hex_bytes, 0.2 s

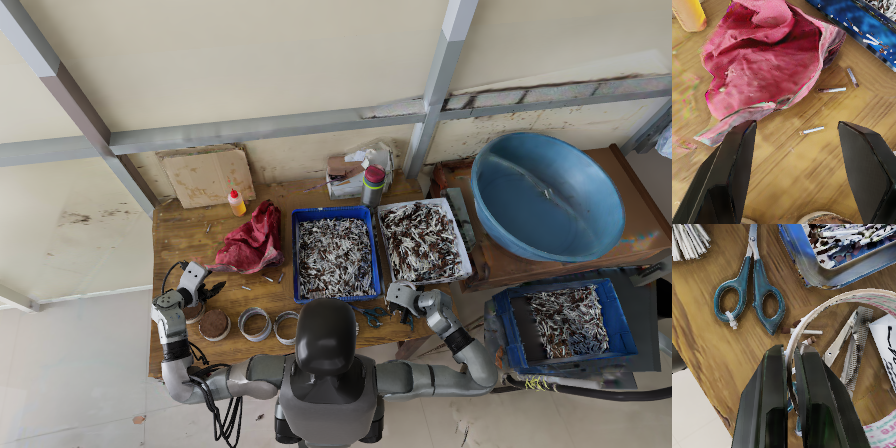R 195 1083 333, -44 87 22, 35 -6 93, 4. L -305 1023 387, 48 57 66, 81 -1 -58, 47. Camera 1166, 2 88 48, 100 -2 0

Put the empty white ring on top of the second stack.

7F280081B805806805FFF8008008008008008006BF
